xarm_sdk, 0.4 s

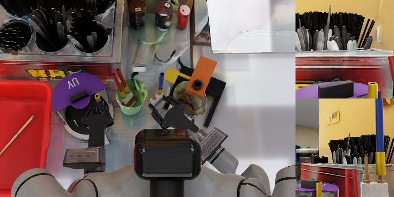R 290 6 164, 69 72 0, 72 -69 0, 38. L 296 178 142, 99 0 -11, 0 -100 0, 11. Camera -62 38 1220, 33 0 -95, -1 -100 0
right.set_servo_cartesian([289.5, 6.4, 164.3, 7.8, -89.8, -141.5])
right.set_gripper_position(486)
left.set_servo_cartesian([296.5, 178.3, 142.0, 179.0, -83.6, 0.9])
left.set_gripper_position(139)

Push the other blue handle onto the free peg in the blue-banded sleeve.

right.set_servo_cartesian([289.7, 6.4, 164.4, -1.1, -89.7, -132.6])
right.set_gripper_position(0)
left.set_servo_cartesian([292.5, 175.9, 183.4, 179.6, -83.0, 0.0])
left.set_gripper_position(0)
